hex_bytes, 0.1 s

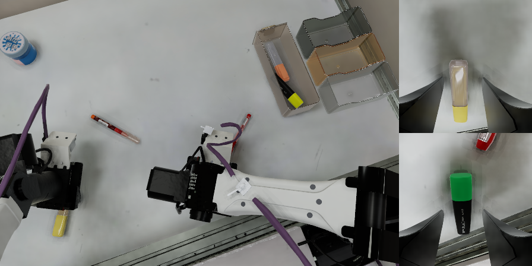R 20 726 46, 8 96 26, 99 -4 -17, 53. L -309 738 41, 4 98 20, 99 -2 -10, 51. Camera 753, 0 97 25, 100 0 0

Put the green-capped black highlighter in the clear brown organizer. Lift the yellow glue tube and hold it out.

7ED8028378008008005857EE7FF8348007FA80D609
